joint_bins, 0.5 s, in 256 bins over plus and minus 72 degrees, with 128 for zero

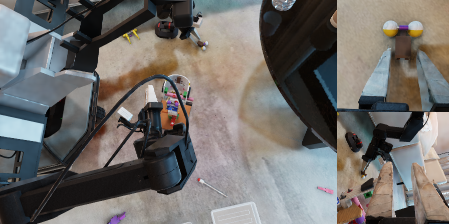R joints 27 117 -43 -59 65 -137, 235 3 315, -12 99 -1, 32 5 95, 20. L joints 16 151 -92 -69 -35 15, 437 413 28, 67 -32 -67, -43 -91 0, 33. Camera 298 -308 987, 0 33 -94, 100 0 0

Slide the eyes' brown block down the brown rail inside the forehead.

128 128 128 128 128 128 50 128 129 124 131 128 129 0
